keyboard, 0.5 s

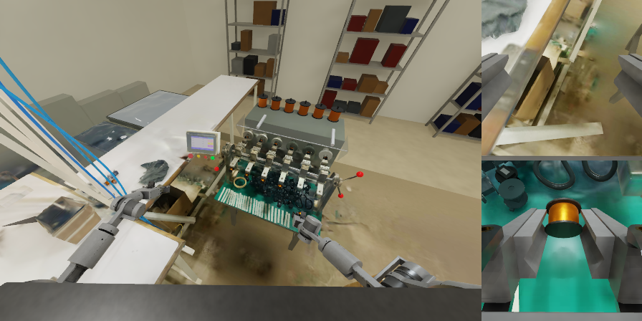R 376 973 499, 29 69 66, 92 0 -40, 26. L -474 801 587, 0 69 73, 100 0 -1, 74. Base. Camera 1036, 0 70 71, 100 0 0

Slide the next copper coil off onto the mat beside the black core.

R> d30 f41 s16 k1 x4
